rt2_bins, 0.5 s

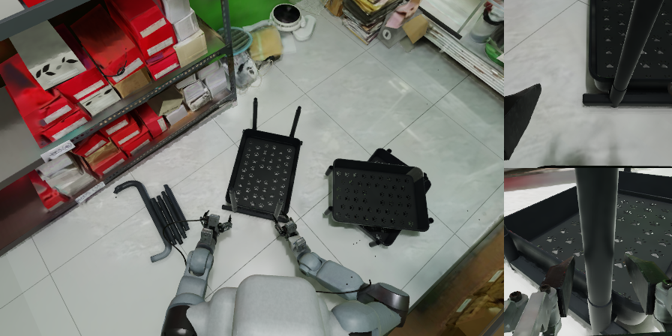R 449 -66 146, 82 47 -34, 50 -87 0, 46. L 416 211 231, 80 -11 -58, -14 -99 0, 101. Camera 78 51 1573, 39 2 -92, 6 -100 1

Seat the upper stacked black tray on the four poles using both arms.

0 114 90 143 134 138 94 139 128 128 128 128 128 128 0
